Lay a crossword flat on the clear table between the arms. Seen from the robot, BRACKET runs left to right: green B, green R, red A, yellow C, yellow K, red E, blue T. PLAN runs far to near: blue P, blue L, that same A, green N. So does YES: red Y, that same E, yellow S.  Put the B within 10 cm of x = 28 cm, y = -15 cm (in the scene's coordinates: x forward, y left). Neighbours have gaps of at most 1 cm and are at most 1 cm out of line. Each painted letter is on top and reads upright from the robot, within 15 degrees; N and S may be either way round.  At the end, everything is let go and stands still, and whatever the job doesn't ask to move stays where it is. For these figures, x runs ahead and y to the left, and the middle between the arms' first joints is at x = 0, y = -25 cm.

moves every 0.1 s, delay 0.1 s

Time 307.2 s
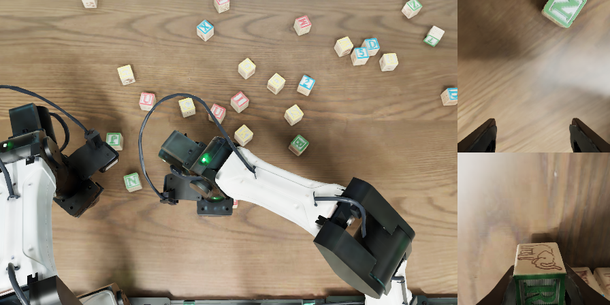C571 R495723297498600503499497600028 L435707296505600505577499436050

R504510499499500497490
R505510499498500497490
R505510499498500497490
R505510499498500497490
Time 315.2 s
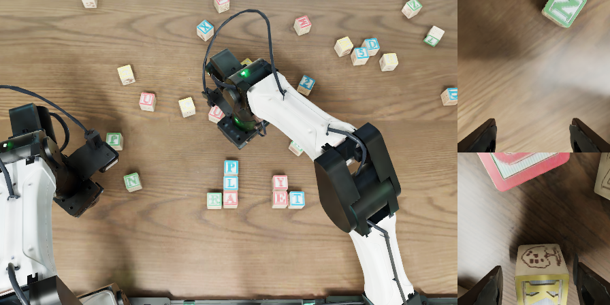C571 R511726334501600504573497569039 L435707296505600505577499436051

R500499499500501500483
R500499499500501500484
R500499499500501500484
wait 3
R500487500502500501490
R500474500503500503490
R500460500506500504490
R498445502509500507490
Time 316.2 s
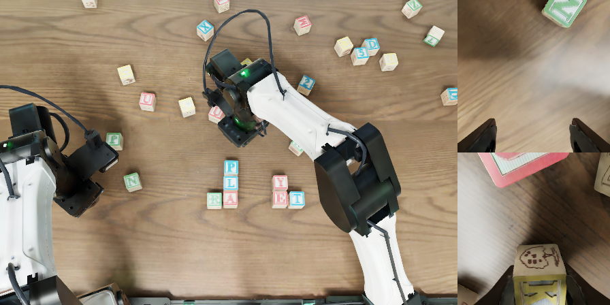C571 R512725334502600503573496569030 L435707296505600505577499436051

R498445497509492506490
R499454488507484504490
R502470473505477502490
R506481462503474500490
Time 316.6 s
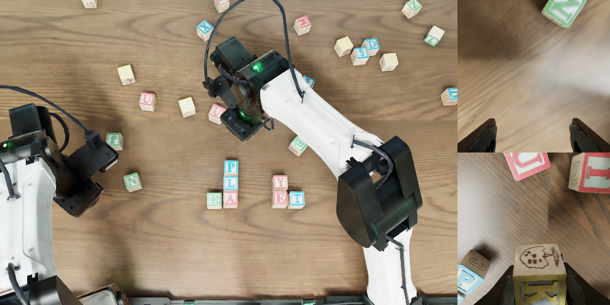C571 R512712333497599511569495573030 L435707296505600505577499436051

R505485455503471500490
R502484455504470501490
R500486469504477502490
R502489469504478502490
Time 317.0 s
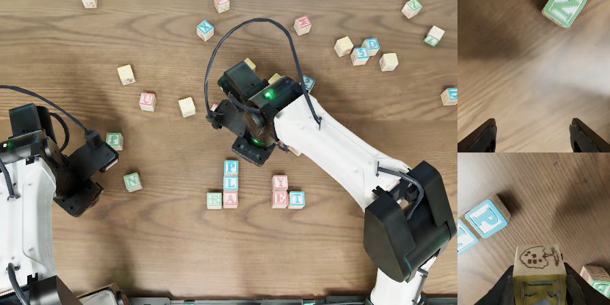C571 R515709320496599510549493587030 L435707296505600505577499436051

R505494464504476502490
R505495468502480501490
R505494468503479502490
R506496468503478502490
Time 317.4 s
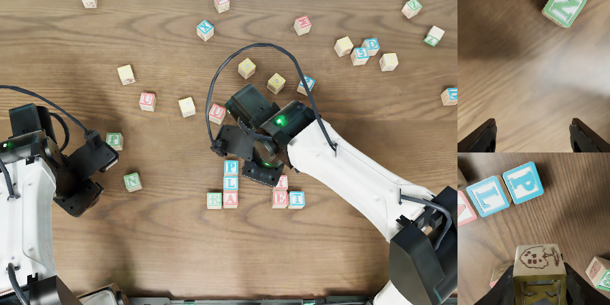C571 R518708311494599512532491594030 L435707296505600505577499436051

R506497468502480501490
R503500474503479502490
R503504478503480502490
R504506477502480501490
